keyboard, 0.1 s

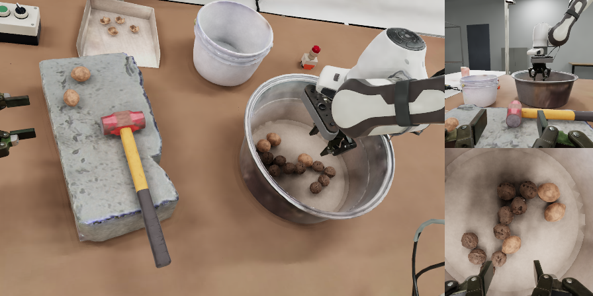R 439 753 527, 2 100 2, -39 -1 92, 55. L -180 652 420, 94 0 35, 35 0 -94, 66. Camera 847, 22 83 52, 97 -25 0

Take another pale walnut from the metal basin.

R> f1 x1
